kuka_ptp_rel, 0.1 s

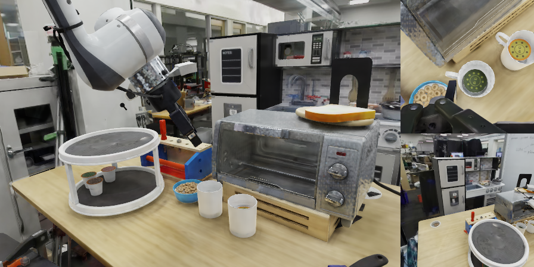R joints -4 3 0 -145 -69 157 -73, 513 -62 228, 34 -40 -85, -76 -65 0, 89. Camera -31 -427 433, 81 52 -28, 53 -85 -5

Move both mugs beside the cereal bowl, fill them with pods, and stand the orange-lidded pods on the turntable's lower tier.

END
